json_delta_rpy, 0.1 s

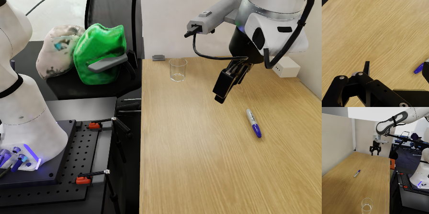R 525 -62 239, -6 25 -97, 72 68 13, 81. Camera 336 -451 523, 6 77 -64, 100 -8 -2

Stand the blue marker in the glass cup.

{"arm": {"position": {"x": 12.3, "y": 2.3, "z": -8.0}, "rotation": {"roll": 1.1, "pitch": 0.7, "yaw": -2.4}, "grip": 0.82}}
